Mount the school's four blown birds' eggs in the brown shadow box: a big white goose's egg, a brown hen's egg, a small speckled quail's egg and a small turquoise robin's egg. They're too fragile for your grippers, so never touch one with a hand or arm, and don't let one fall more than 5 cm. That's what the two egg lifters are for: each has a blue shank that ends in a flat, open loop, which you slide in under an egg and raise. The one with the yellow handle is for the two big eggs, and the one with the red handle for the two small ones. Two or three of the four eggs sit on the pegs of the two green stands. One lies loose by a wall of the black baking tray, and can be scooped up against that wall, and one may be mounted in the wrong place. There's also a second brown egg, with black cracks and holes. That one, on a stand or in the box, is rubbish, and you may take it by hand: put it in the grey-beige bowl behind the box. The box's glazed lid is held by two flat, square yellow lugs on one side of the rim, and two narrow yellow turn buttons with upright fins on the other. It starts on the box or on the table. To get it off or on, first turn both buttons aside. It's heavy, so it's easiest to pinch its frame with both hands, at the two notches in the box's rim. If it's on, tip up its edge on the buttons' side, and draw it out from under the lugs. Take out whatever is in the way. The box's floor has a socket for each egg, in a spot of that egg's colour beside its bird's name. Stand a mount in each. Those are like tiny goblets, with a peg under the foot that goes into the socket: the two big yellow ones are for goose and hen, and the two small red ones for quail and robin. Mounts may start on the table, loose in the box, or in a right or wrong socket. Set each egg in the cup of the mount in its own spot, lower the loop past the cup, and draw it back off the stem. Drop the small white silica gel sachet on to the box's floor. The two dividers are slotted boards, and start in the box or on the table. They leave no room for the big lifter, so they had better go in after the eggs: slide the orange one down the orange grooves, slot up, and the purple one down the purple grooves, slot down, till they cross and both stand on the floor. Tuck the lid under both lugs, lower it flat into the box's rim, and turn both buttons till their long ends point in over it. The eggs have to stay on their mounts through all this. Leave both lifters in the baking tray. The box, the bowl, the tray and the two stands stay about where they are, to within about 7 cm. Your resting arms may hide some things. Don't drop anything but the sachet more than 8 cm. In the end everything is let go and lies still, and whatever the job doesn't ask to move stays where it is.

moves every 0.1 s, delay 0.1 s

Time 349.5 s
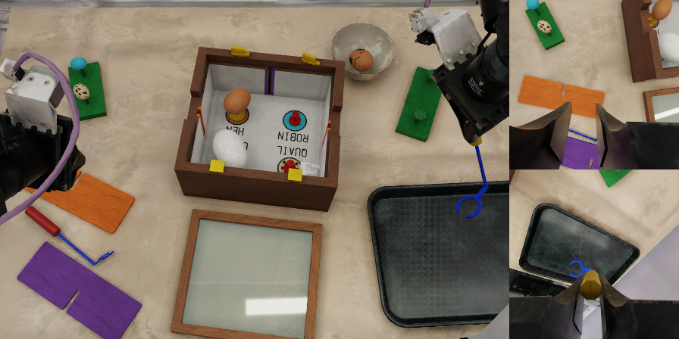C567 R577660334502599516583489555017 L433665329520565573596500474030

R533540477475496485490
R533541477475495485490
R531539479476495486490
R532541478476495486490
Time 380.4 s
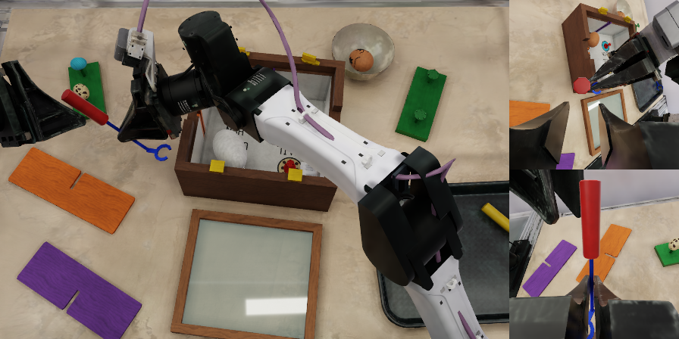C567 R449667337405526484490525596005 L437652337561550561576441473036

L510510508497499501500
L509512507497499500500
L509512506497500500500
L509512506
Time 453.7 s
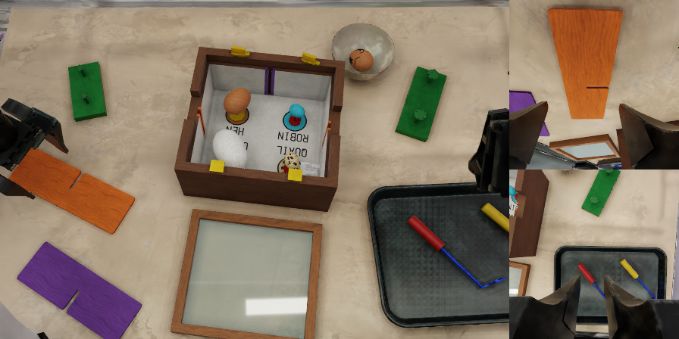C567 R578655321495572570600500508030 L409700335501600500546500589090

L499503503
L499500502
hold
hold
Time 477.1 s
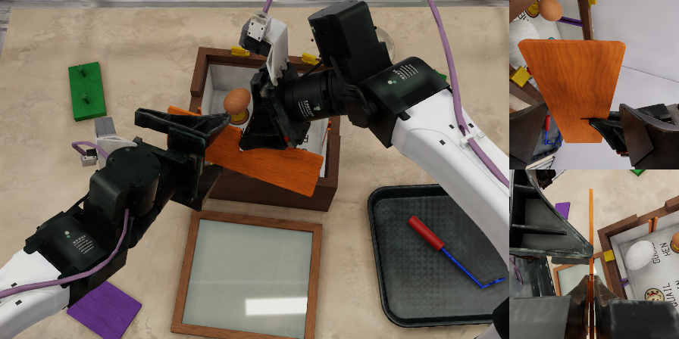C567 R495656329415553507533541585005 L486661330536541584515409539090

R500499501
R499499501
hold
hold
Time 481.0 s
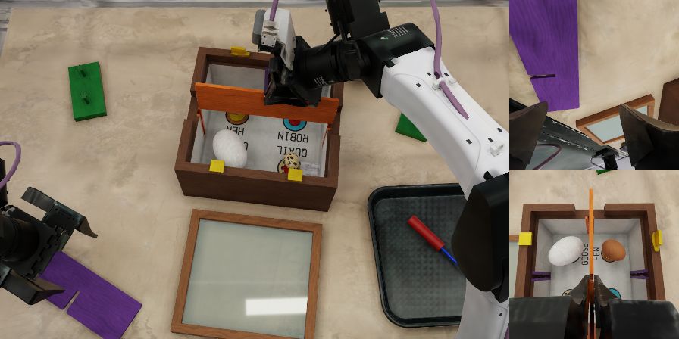C567 R503672356418556511513498599005 L427696296509599514549484586090

R500498499 L480505491492503506500
L483505491492502505500
L485503492493502505500
L487502493494502504500
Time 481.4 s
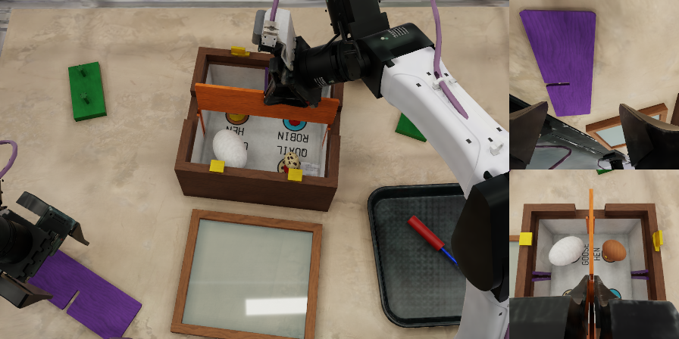C567 R503672356418556511512499599005 L423699294506600507551491586090

L488502493494501504500
L488502493494501504500
L488502493494501504500
L489501494495501503500
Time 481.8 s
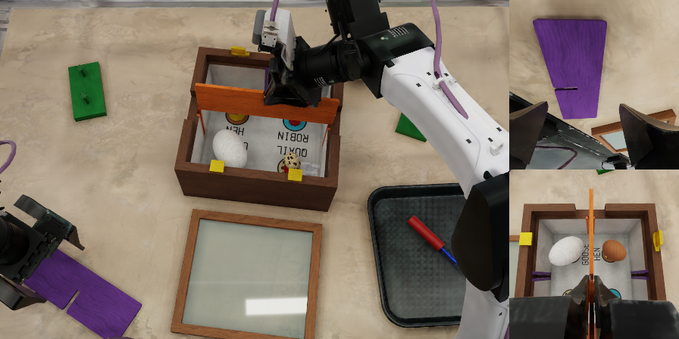C567 R503672356418556511512499599005 L420701293503600504552495585090

L492500495496500503500
L494499497497500502500
L496498497497500502500
L496498497497500502500
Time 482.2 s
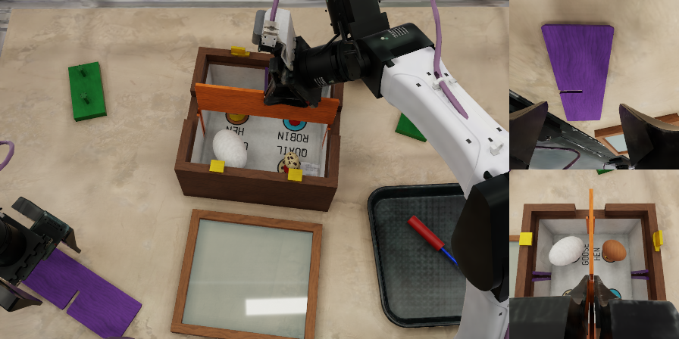C567 R503672356418556511512499599005 L419701292502600502552497585090

L496498498497500501500
L497498498
L497497498
L498497499
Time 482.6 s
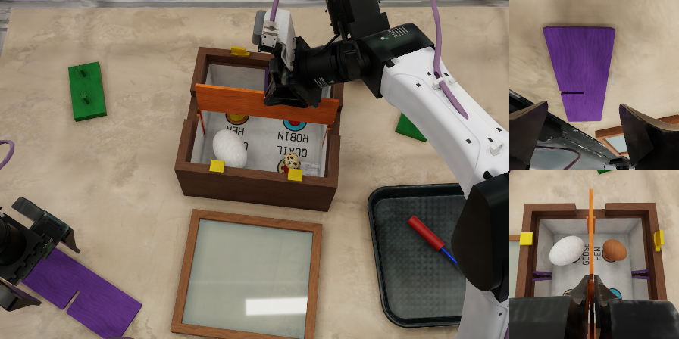C567 R503672355418556511512499599005 L418701292502600501553499585090

L499498498
L500499498
hold
hold
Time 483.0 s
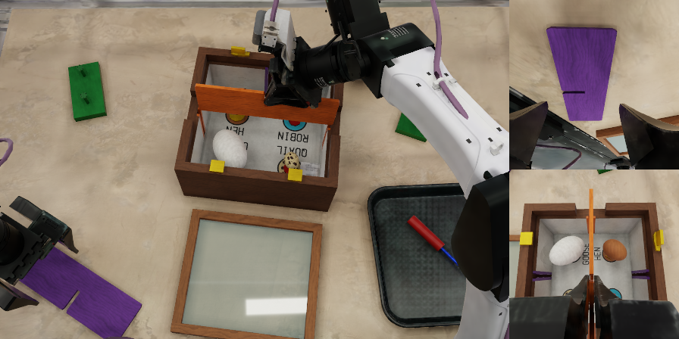C567 R503672355418556511512499599005 L418701292501600500553500585090

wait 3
R497499499
R495499498501499500496
R495499498
R497499499
R497499499
R497499499
R497499499
R497499499
R497499499
R497499499
R498499499
hold
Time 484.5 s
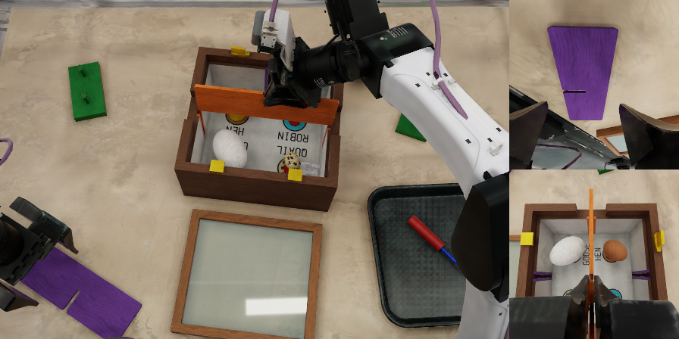C567 R503672355418556510512499599005 L418701291501600499553500585090

hold
hold
hold
hold
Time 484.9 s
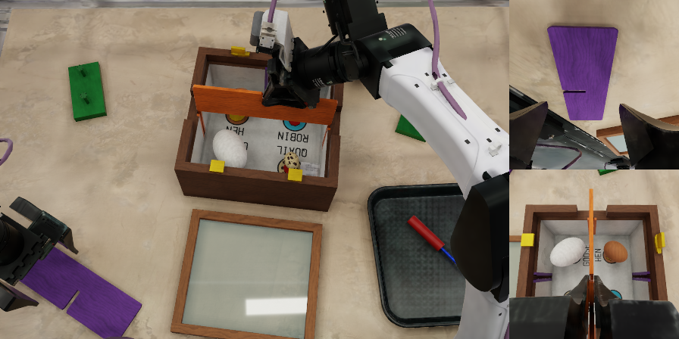C567 R503672355418556510512499599005 L418701291501600499553500585090

hold
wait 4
R500501501
R500504501499500499496
R500507501
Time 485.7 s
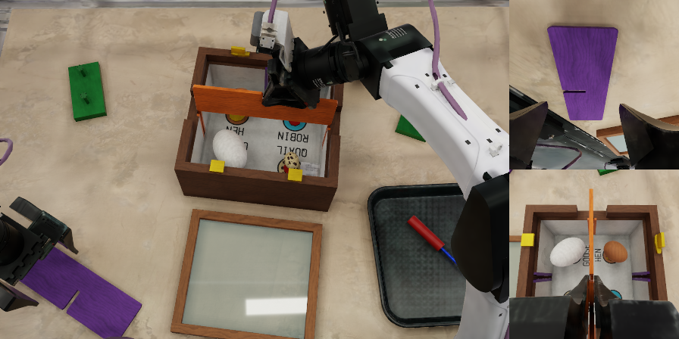C567 R503672355418556511512499599005 L418701291501600499553500585090

R500509501498500499496
R500511501497500499496
R500513502497500499496
R500515502496500498496
R500517502496500498496
R500517502496500498496
R500517502496500498496
R500517502496500498496
R500517502496500498496
R500516502496500498496
R500512501497500499496
R500505501
R500498500
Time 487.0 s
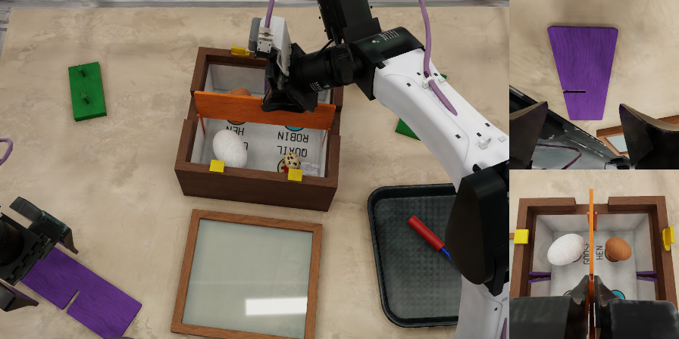C567 R503677355419558509512502599005 L418701291501600499553500585090

R500496500
R500496500
R500496500
R500496500
R500496500
R500497500
R500497500
R500497500
R500497500
R500497500
R500498500
hold
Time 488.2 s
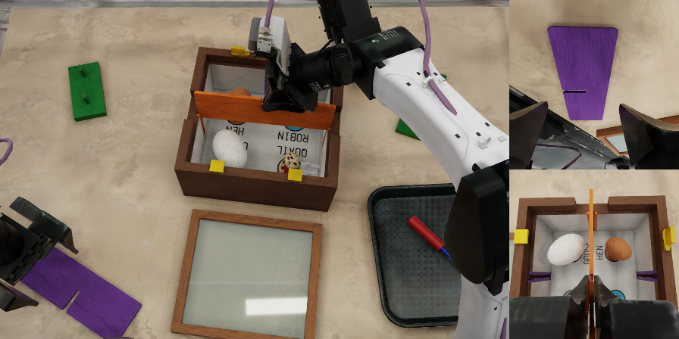C567 R502677355419558509512502599005 L418701291501600499553500585090

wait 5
R500501500
R501504499
R503506500501500500496
R504509500
R503510500502500500496
R503512499
R503514499
R503512499
R503512499
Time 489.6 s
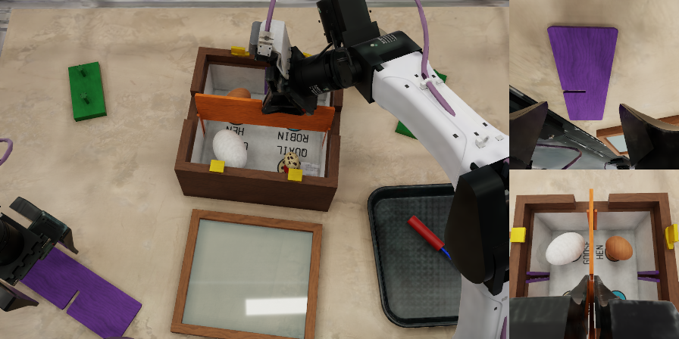C567 R503679355419558509512502599005 L418701291501600499553500585090

R503512499
R503512499
R503513499
R503514499
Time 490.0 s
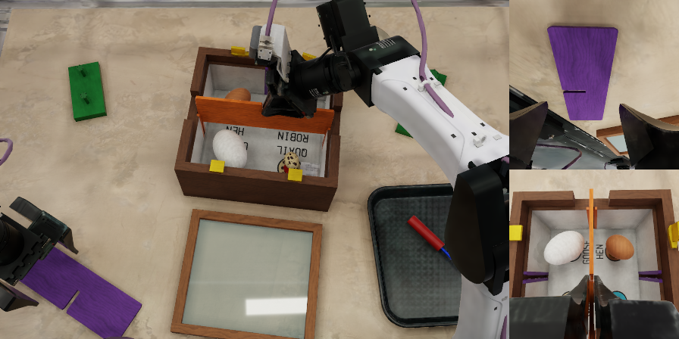C567 R503681355419557509512502599005 L418701291501600499553500585090

R503514499
R503515499
R503516500
R503516500
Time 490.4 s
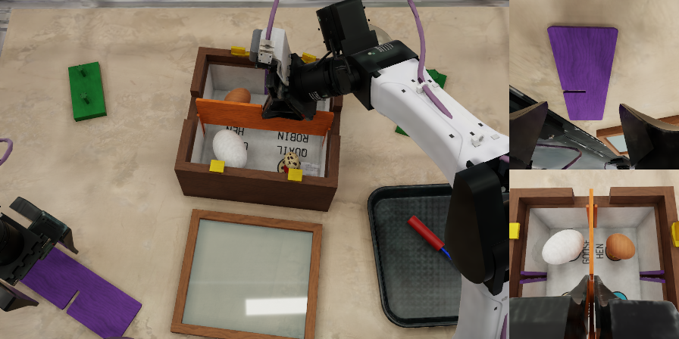C567 R503682355418557509512501599005 L418701291501600499553500585090

R503518500
R503520499
R503520499
R503521499
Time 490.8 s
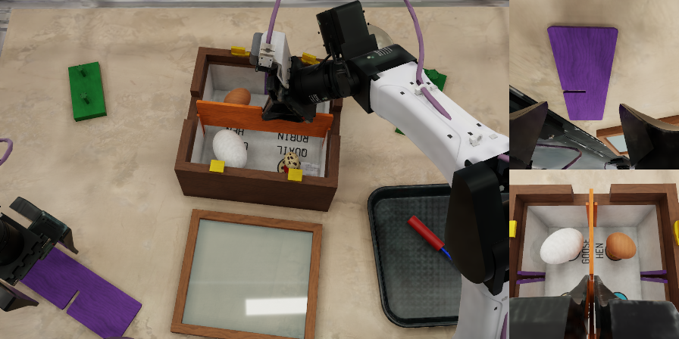C567 R503684355418557509512501599005 L418701291501600499553500585090

R503521500
R503521500
R503523500
R503525500
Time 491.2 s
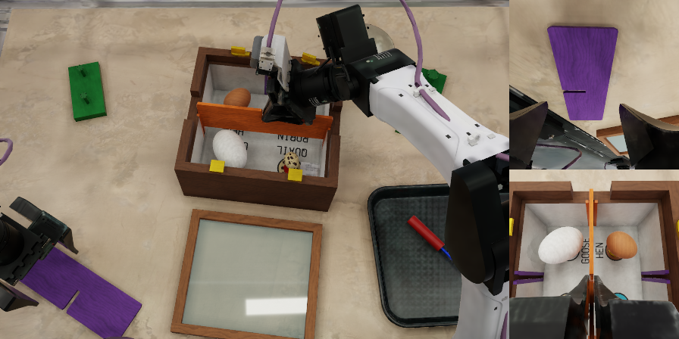C567 R503685355418557510512500599005 L418701291501600499553500585090

R503525499
R503526500
R503527500
R503528500
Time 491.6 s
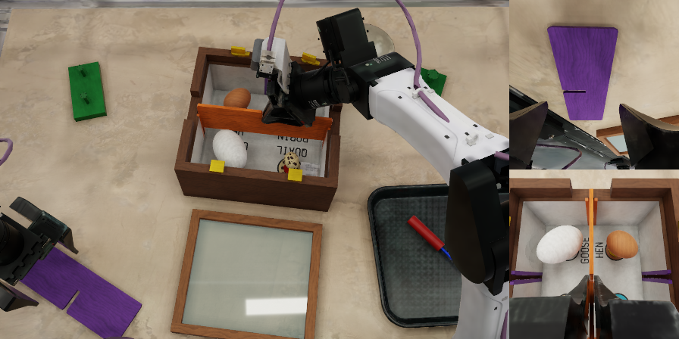C567 R503687355418556510512499599005 L418701291501600499553500585090

R503530500
R503527500
R503524499
R503522499
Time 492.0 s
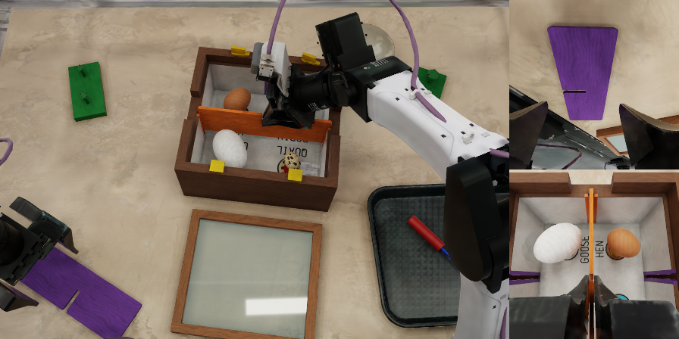C567 R503689355418556510512500599005 L418701291501600499553500585090

R503521499
R503520499
R503520499
R503518500
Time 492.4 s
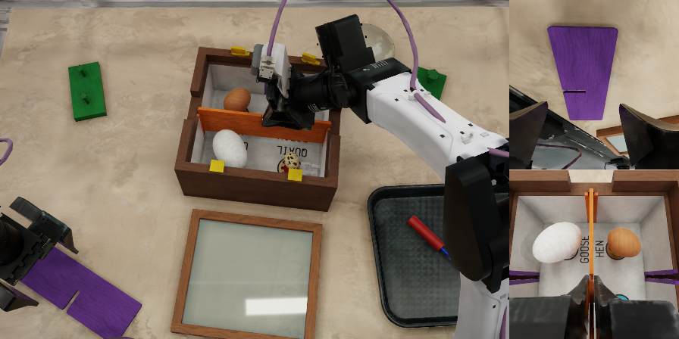C567 R503690355418556510511499599005 L418701291501600499553500585090

R503514500
R503509500
R503504499
R503502499
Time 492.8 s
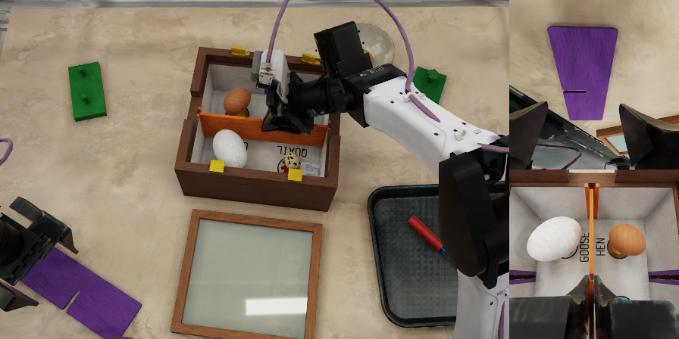C567 R503694355418556509511500599005 L418701291501600499553500585090

R503502499
R503502499
R503502499
R502502499
R502502499
R502502499
R502502499
R502502499
R502501499
R502501499
R502501499499501499514
R502501499499501499514
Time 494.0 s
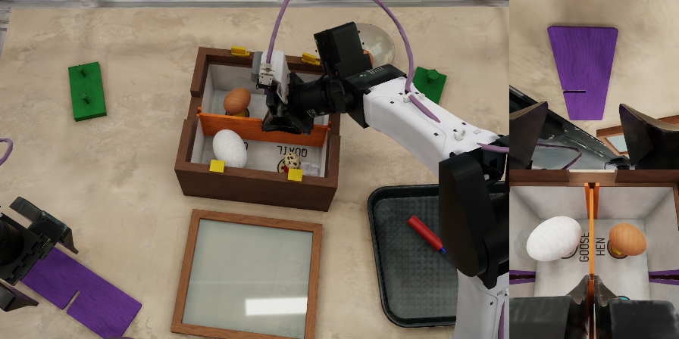C567 R503694355418556509511500599005 L418701291501600499553500585090

R502501499499501499512
R496494500
R492491501502498503500
R492490502502498504500
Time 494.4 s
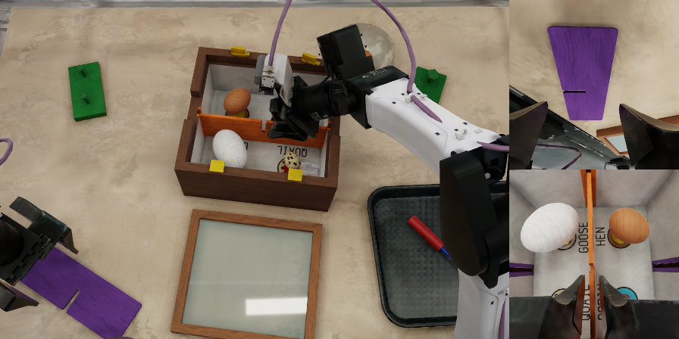C567 R506697355421560510514502599017 L418701291501600499553500585090

R493491502502498504500
R493491502502498504500
R493491502502498503500
R494492502502499503500
R495492502502499502500
R495493502
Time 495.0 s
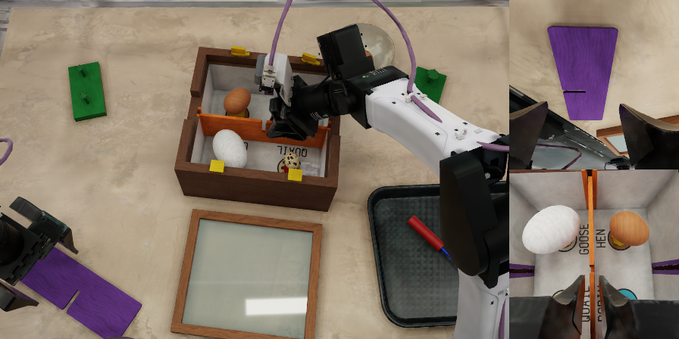C567 R505696355420559510513501599017 L418701291501600499553500585090

R497494502
R497495502
R499496502
hold
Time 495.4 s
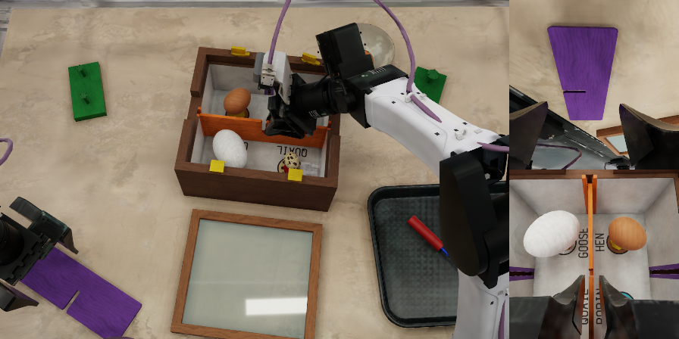C567 R504695356419558510512500599017 L418701291501600499553500585090

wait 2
R500496499 L500503501
R500493499 L501507502
R500489499 L501510502
R501486499 L501513503
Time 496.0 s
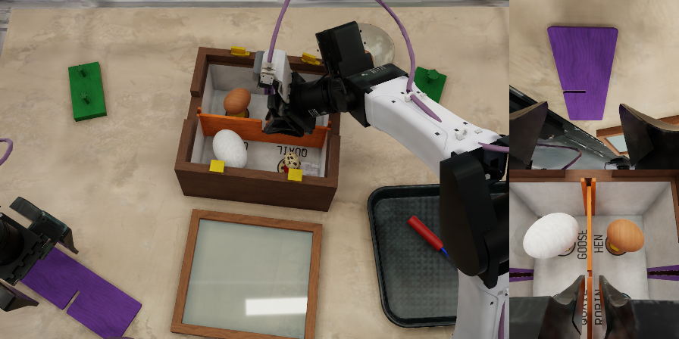C567 R504694356419557510512499599017 L418701292501600499553500585090

R502485497 L501515502
R502484496 L501517501
R503476495 L502518500
R503467496 L502518500
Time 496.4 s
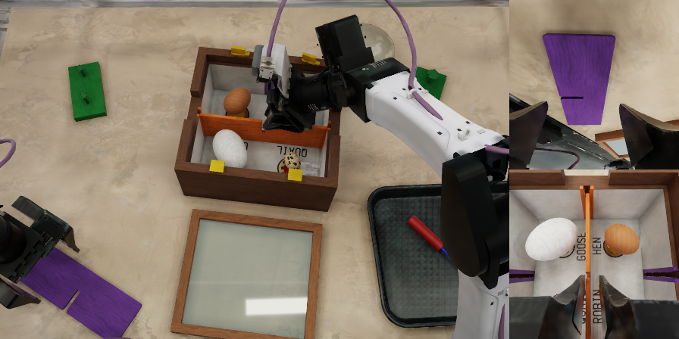C567 R503691357419557510512499599017 L418704293501600499553500585090

R504457494499502500500 L502518500
R506452492499503499500 L502518500
R514462483497508498500 L502517500
R521473478495513496500 L502517499
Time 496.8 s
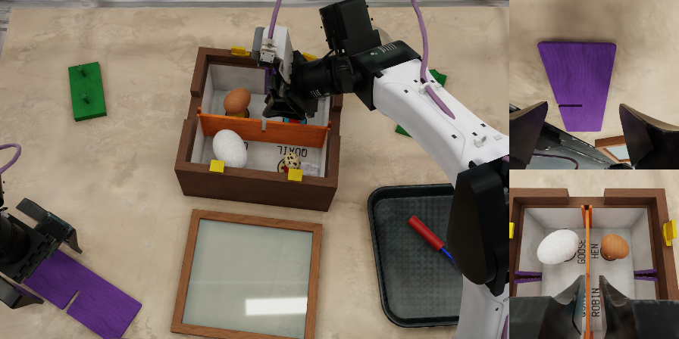C567 R503679357418556512513498599017 L417707293501600499553500585090

R527485473494518494500 L502513499
R530496471493520492500 L502510498
R530501474493522491516 L502507498
R530501478494523491516 L503507497
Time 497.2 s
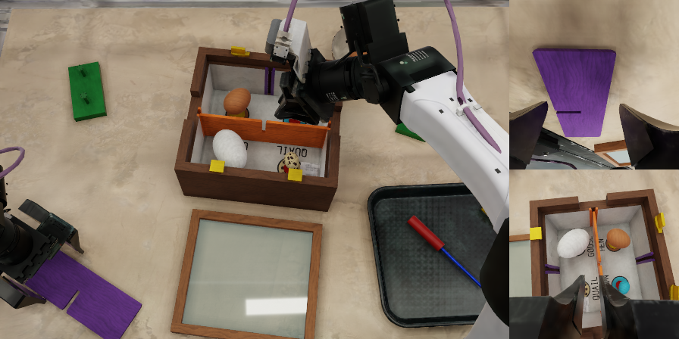C567 R509669349421558520525499597019 L417709294501600500553500585090

R531501480494524492512 L503507496
R533500481495525492500 L503507495
R534500481495525492500 L503505496
R533502481494524492500 L502503498
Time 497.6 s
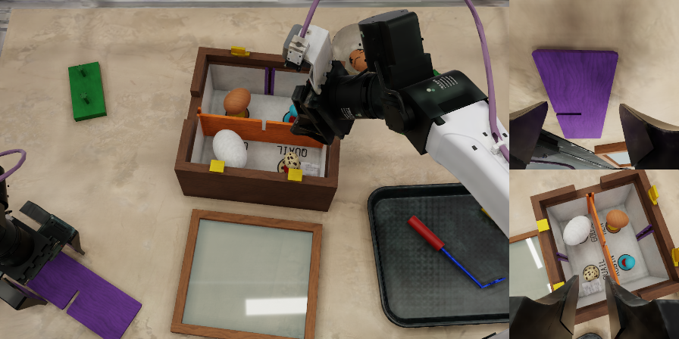C567 R516665342428562533542500591033 L418711293501600499552500585090

R526508486494519493500
R525512486493517492500
R524516487493516492500
R524516485493515492500
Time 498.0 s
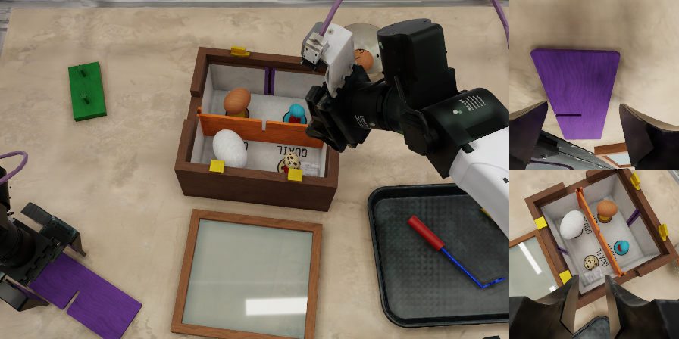C567 R521660339435563543555500583033 L418711293501600499552500585090

R523514486494514493500
R521512488495513494500
R519514490495511494500
R518516490494511494500
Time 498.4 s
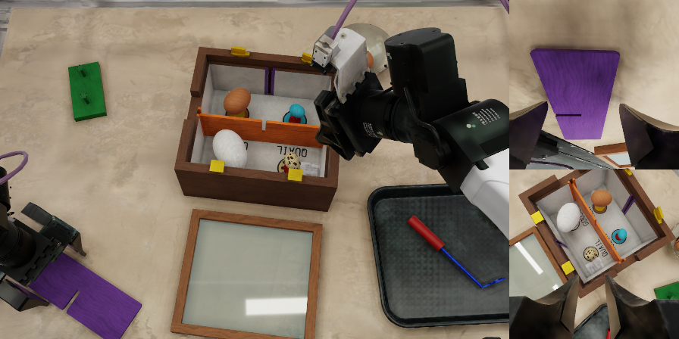C567 R525658335441565548563500578033 L418711293501600499552500585090

R517516491494510494500
R517515490494510494500
R515515492495508494500
R513516493496507494500
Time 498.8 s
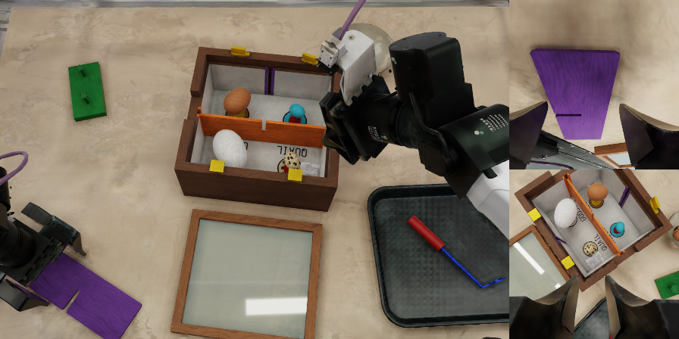C567 R527658334444567550567500574033 L418711293501600499552500585090

R511517495496506495500
R510517496496505495500
R510517497496505495500
R510517497496504495500
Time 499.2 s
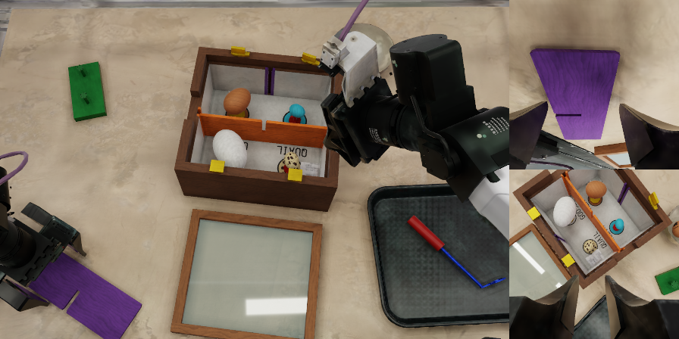C567 R527658333446568550568500573033 L418711293501600499552500585090

R509515497497504496500
R506509498498502497500
R503504500
hold
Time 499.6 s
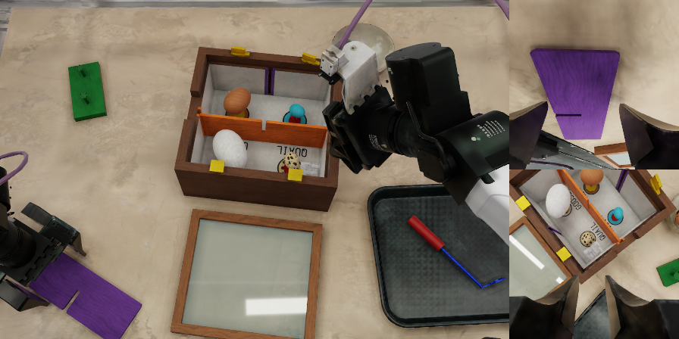C567 R530662332451572549571500571033 L418711293501600499552500585090

R500498501
R499498501
R499498501
R499498501
R499498501
R499498501
R499498501
R499498501
R499498501
R499498501
R499498501
R499498501
R499498501
R499498501
R499498501
R499498501
R499498501 L500502499499501500500
R499498501 L501504498497501500500
R500498501 L501505496496500499500
